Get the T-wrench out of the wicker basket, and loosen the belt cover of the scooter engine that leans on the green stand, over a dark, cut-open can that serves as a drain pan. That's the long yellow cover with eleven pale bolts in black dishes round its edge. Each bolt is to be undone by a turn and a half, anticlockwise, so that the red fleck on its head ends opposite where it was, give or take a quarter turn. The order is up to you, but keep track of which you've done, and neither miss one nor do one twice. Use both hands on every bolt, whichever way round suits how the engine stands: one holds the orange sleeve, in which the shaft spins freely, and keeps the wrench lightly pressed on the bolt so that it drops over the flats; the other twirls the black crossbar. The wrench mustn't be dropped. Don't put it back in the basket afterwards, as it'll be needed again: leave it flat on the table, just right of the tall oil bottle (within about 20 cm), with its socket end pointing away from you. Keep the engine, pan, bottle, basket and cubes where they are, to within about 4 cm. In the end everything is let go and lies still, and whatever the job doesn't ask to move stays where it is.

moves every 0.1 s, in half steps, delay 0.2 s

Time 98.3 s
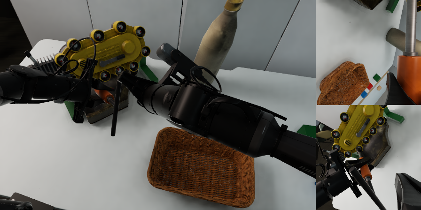C553 R495604336466568565580558482000 L472623355568561541523430567022

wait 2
R494508511500498502500 L498502502
R486516521499496504500 L497504507500502498490
R483520528 L496504509
R485520529 L496506511
R489516529 L496506509
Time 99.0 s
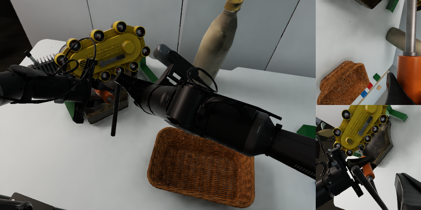C553 R493605337464567565579559484000 L472623355568561540523430567022

R493512526 L497506507
R494512523 L497504505
R494512523502500500500 L497504505
R491514528 L494508509
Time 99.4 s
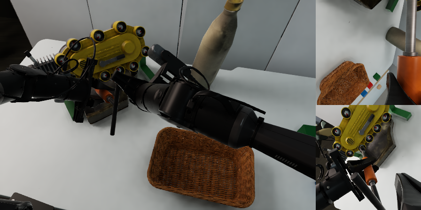C553 R490608341463567564579559484000 L472623356569560540523430567022

R488518533 L491512516
R481502538507500503500 L488514521
R475486539509498504500 L486514523
R469468532512496508500 L484516525
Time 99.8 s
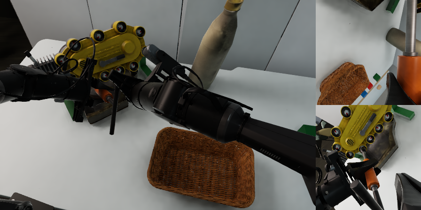C553 R487611344462567564579560484000 L471624357569561540523430567022

R470460524512496508500 L483518528
R483472515507496505500 L488512521
R496484511 L492508512
R503496506 L492508512
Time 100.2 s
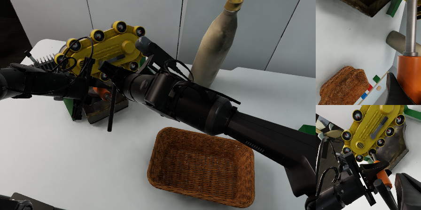C553 R482607349458562566576564488000 L470626360570560539523430568022

R505498505 L492510512
R505498505 L492510512
R505498505 L492510512
R503498504 L492508512
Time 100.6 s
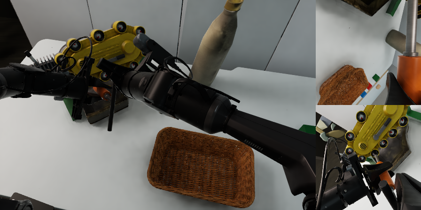C553 R481606349458561567576564490000 L470626360570560539522430568022

L492508512
L492508512
L492508510
L492506510
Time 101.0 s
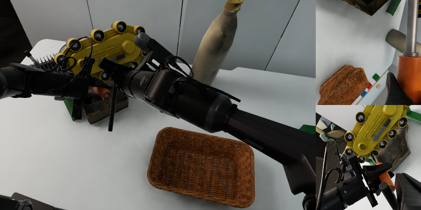C553 R482606350458561567576564490000 L470626360571559538522430568022

L492506510
L494506509
L492506510
L492506510
L492506510
L492506510
L494506509
L492506510
R470484491503494506500 L495504505
R442468484504488511500 L498502502
R409476458501478514500 L498502502
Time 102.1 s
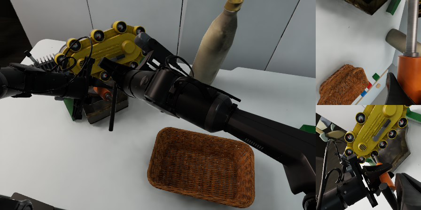C553 R482606350458561567576564490000 L470626360571559538522430568022

R388490434495470515500 L496504503
R399544405483470507500 L498502500
R418588387472472501500 L500500498501500504490
R484628403465488488500
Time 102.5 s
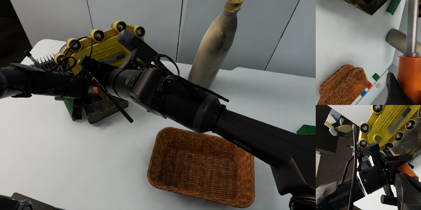C553 R470603345447558562572569496000 L470626360571559538522430568022

R541652425465500476500 L500498498500500502490
R602630479474518468500
R639590527488528468500 L498498502500500498490
R636516574508532476500
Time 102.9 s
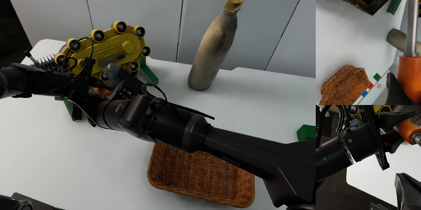C553 R466619331446569548575565491000 L470627360571560538524430567022

R630462608521534482500 L500496500
R571410607531522494500 L500496500500502498490
R516372595536510507500 L497500496
R446372549530494521500 L499502494502508500490
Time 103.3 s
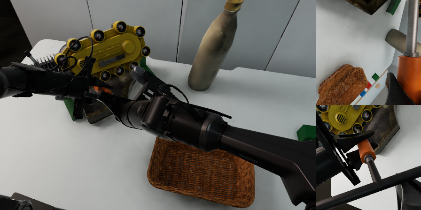C553 R481623337458573554579558483000 L470626361571559538522430568022

R395394504521478527500 L499504494502508502490
R376462446504468520500 L501506496502508502490
R370520402488462514500 L502504498
R422588389472472501500
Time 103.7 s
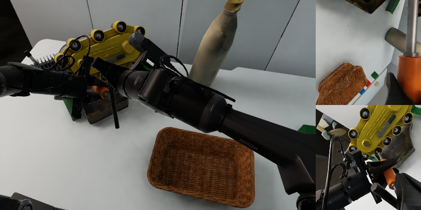C553 R476604348453560565574566492000 L470626360572558537522430568022

R474632395463484489500 L503498504
R552642439467504476500 L503496504
R606632478474518468500 L503496506497498494490
R572572484484512481500 L507490497497496494490
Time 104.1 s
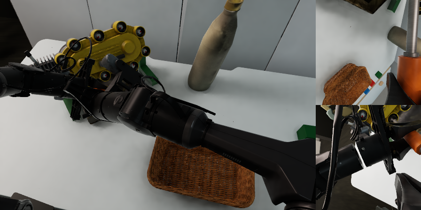C553 R464614333443565550573568494000 L470627360572559535526430566022

R522522477493502493500 L512482490497496494490
R517490460 L522468467497496494490
R532474445499502496500 L533456449497496496490
R571426424506506497500 L536456444
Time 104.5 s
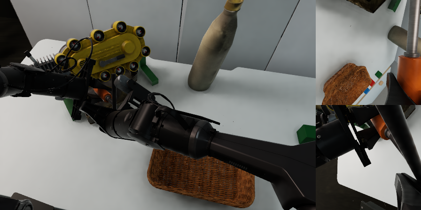C553 R471623329449573546577562487000 L470626359573559535525430567022

R602386416511508496500 L534468445
R623410471519518490500 L541490472492502501490
R627456527523530483500 L550502497489502506490
R628486584519528482500 L554508518489504508490
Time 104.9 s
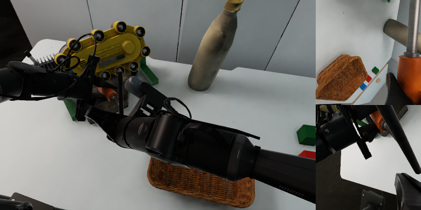C553 R480609317450571550576563488000 L476619354573558537524428565022

R633488613513524483500 L555510532489502508490
R606484631510516490500 L528520540493500505490
R571486629509508492500 L500530543494500503490
R530492586506502497500 L489524527
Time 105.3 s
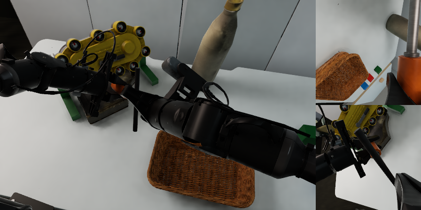C553 R499604330462568563579559483000 L485620357572561532528432567022

R512502542 L490512514
R504508509
R502508502 L503496495
R502506502 L503496493
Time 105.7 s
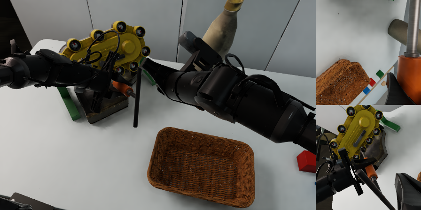C553 R505602343465566566579559483000 L484624362571564531531433567022

R502506502 L503496493
R502506502 L503496493
R502504500 L501498496
R502504500
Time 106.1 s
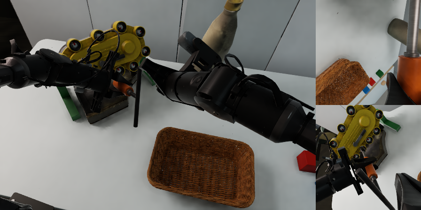C553 R505602343464567566579559483000 L484624362571563531530433568022

hold
hold
hold
hold
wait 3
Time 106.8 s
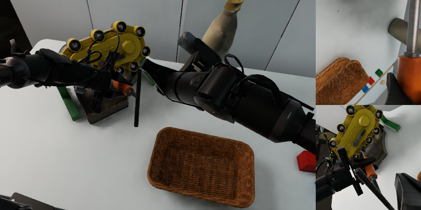C553 R505602343465567566579559483000 L484623361571563531529433569022

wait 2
R496506513 L496504503
R493516526 L491506508
R487518531502502500500 L492508510
R482514532 L492510510
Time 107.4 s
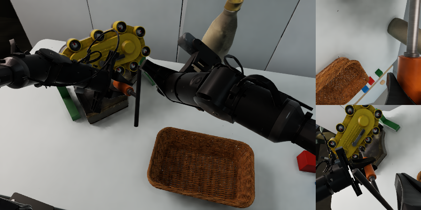C553 R505604344465567565579558483000 L484623361572563531529433569022

R483506528506504499500 L496510509
R484502525508506499500 L499508506
R488502523509508496500 L499508504
R486502523509508496500 L499506504
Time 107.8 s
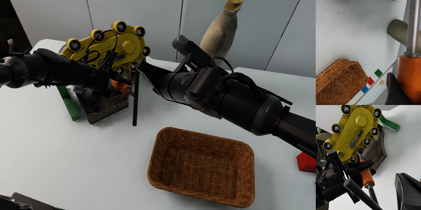C553 R503608348467568566580557481000 L483623362572563531529433569022

R480504524509506496500 L496510511
R477508529507504497500 L493512516
R469494530508502500500 L490512520
R460478528511498504500 L488512523
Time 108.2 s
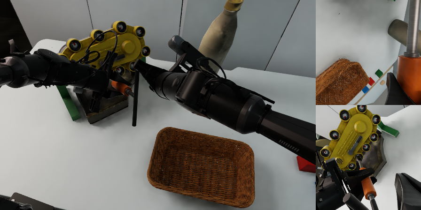C553 R502610352471566570580557479000 L483624362572563530529434569022

R455464519512494508500 L485514529
R453458509512492508500 L482518534
R464468503507494507500 L485514527
R477478498505496503500 L487512519
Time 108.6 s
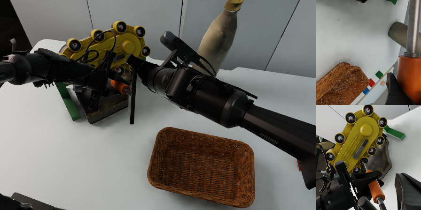C553 R497609357470562572579559482000 L481627366572563530530434569022

R487488498 L488510514
R491490498 L489512516
R491492496 L489512516
R491490498 L489512516
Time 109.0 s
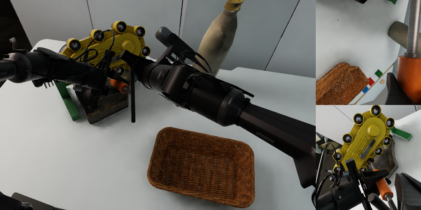C553 R494607358468560573578561484000 L481627366573562528529434569022

R493492497 L490510514
R498496498 L490508512
L490508512
L488508512
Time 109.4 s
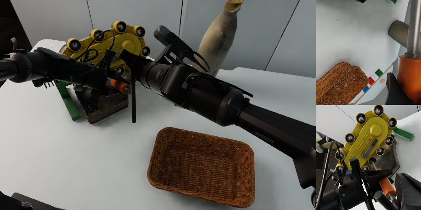C553 R493606358467560573577561485000 L481627366574562528529434569022

L488508512
L488508512
L488506512
L488506512
L488506512
L488506512
L490506512
R470488489501492504500 L494504509
R441474481502486510500 L497502507
R410484456497478515500 L495502507
R392502433489472516500 L495502507
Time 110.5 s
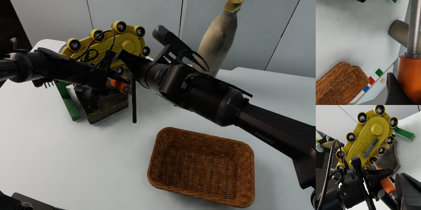C553 R491605357466559573578561487000 L481627366574562527530434569022

R404550410478472510500 L498500502500496502490
R423588394468476504500 L502496498
R486620413466490494500
R536640434464502484500 L500496498500498500490
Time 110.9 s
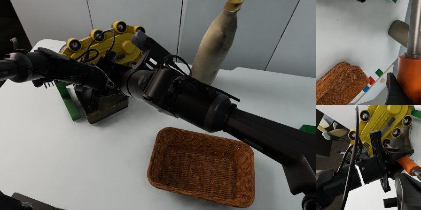C553 R480605349455560566576565492000 L481627366574562527530434569022

R593614485477518478500 L500496498
R627576527489530476500 L500496498
R630510573506534480500 L500496498
R626462605519532484500 L500496498500500498490
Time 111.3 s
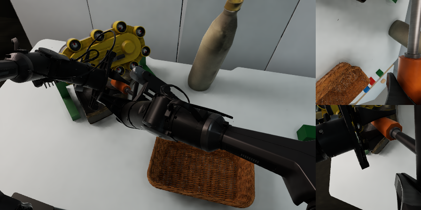C553 R483624337459574554581557484000 L482627366574562527530434569022

R573412606530522496500 L500496498
R522372598536512509500 L499498496
R454364560533498522500 L499500494500504500490
R404376522526484530500 L499500494
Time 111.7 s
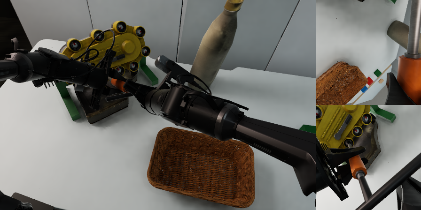C553 R497620349473571565583552478000 L482627367574561528528434570022

R378438468507472527500 L499500494
R358484425493464526500 L501502496500506500490
R390550401478468514500 L504500497
R427596394468476504500 L504498499
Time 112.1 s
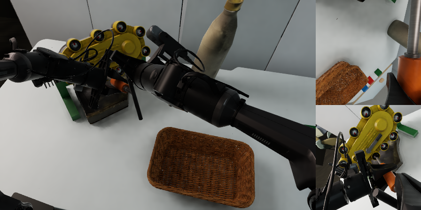C553 R487605354462560570578562489000 L481627366574561527529434569022

R501624420466494490500 L504498501
R555636447466508482500 L505498503
R606602500481522477500 L505496503
R634564542493532475500 L503496504
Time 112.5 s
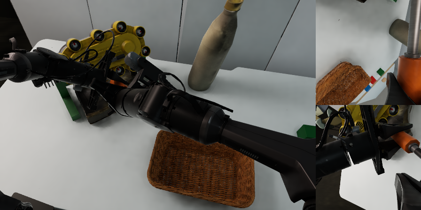C553 R478617339454569556578562489000 L481627366574562526531434568022

R588532526495522485500 L507490495
R533514492493508495500 L510486486
R516490456 L522476463
R523468441499500504500 L532464443
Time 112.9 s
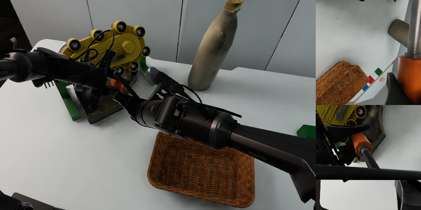C553 R490626340466575556582553479000 L481627366575561527529434569022

R547442416510500508500 L535458436
R564426398518502511500 L533464439
R571410456518506507500 L518478442498506500490
R571400521514510501500 L502486445498504498490
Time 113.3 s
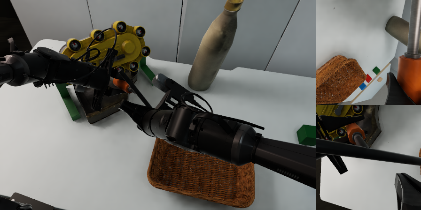C553 R496621329465575556582553480000 L485621362574560530527433569022

R543382567514508501500 L491492451
R515366579515504505500 L488494458502504498490
R497404551509502506500 L494496469
R497456525 L499496474502506500490
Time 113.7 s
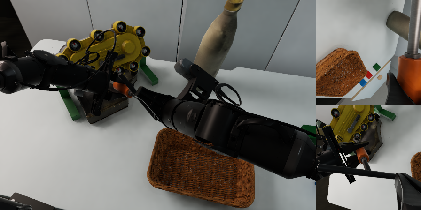C553 R504604331465568565580557483000 L485619356574560530526433569022

R501500508 L504496479500506498490
R503512504 L506496478500506498490
R501508504 L506496478498506498490
R501504504 L506496478498506498490
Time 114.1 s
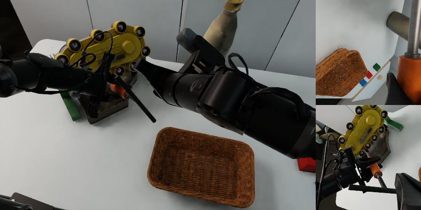C553 R503594335464565567579559485000 L484619355574559531526432569022

L507498482498506498490
L504500487
L503502493
hold
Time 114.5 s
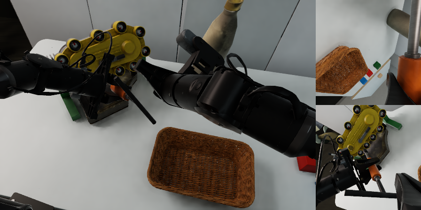C553 R503595335464565567579559484000 L484618353575559529526432569022

hold
hold
R518510474495496507514 L529500482511514502490
R533520451488494512511 L558500465519526503490
R547526434485492517519 L581498452525536501490
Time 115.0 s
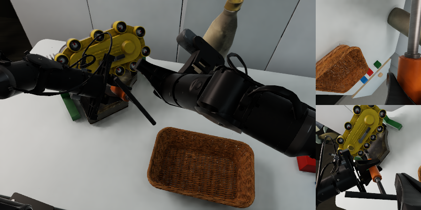C553 R503595336464565567579559484000 L484618353576559529526433569022

R548524432485490519512 L586496451528538499490
R547522436488490521518 L587494453528536499490
R547522438490488522513 L587500455528536499490
R548522442490488522518 L587504455527536501490
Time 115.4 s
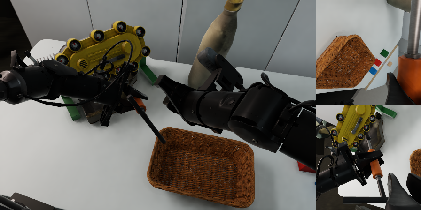C553 R511600326457568559574564481024 L497618344580556519540425552022

R551520446492486524513 L588502457527536501490
R554516449492486524518 L590496461528536499490
R554516451494484523513 L592494460530536498490
R556514453496484523518 L592494460530536498490
